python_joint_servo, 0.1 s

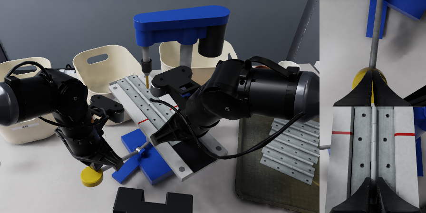R joints 58 81 -59 -16 45 30, 246 -58 192, 45 24 -86, 47 -88 1, 7. L joints -47 89 -59 0 60 -2, 227 120 122, 10 -8 -99, -60 -80 0, 0. Camera -116 6 597, 73 -5 -68, -7 -100 0
right.servo_j([1.008, 1.408, -1.034, -0.275, 0.784, 0.529])
right.gripper.move(0.007)
left.servo_j([-0.815, 1.552, -1.038, 0.000, 1.044, -0.030])
left.gripper.move(0.000)

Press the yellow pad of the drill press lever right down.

right.servo_j([0.948, 1.542, -1.161, -0.227, 0.777, 0.445])
right.gripper.move(0.000)
